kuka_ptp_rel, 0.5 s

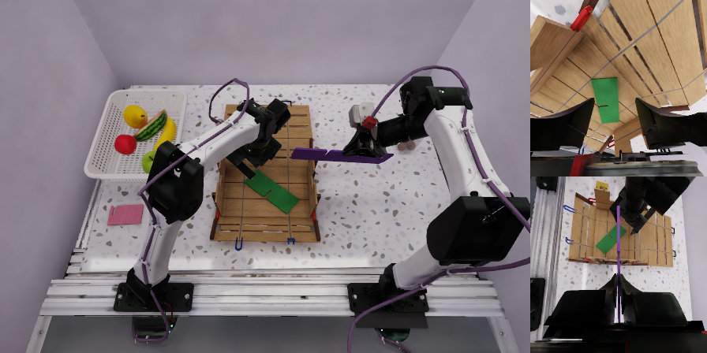R joints -1 93 90 -81 -56 -94, 307 -187 235, 8 83 -55, 98 2 18, 5. L joints -38 128 112 -69 -17 -88, 365 35 72, 25 18 -95, 76 -64 7, 84. Camera -118 14 850, 50 0 -87, 0 -100 0

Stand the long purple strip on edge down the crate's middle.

R: PTP_REL {A1 0.34, A2 0.16, A3 0.16, A4 -0.16, A5 0.17, A6 0.21}
R: GRIP(0.0)
L: PTP_REL {A1 0.19, A2 0.36, A3 -0.71, A4 1.04, A5 0.25, A6 0.13}
L: GRIP(84.0)
